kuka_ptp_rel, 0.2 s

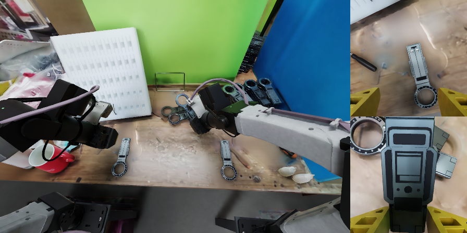R joints 32 101 61 -20 0 -11, 351 -86 67, 42 27 -86, 66 -74 9, 32. L joints -20 64 52 -57 -3 -7, 232 235 148, 35 -7 -93, -21 -98 0, 57. Camera 38 -25 587, 54 6 -84, 8 -100 -2

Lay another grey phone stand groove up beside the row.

R: PTP_REL {A1 -0.85, A2 -3.99, A3 -6.77, A4 11.07, A5 -4.45, A6 -7.40}
R: GRIP(0.0)
L: GRIP(57.8)
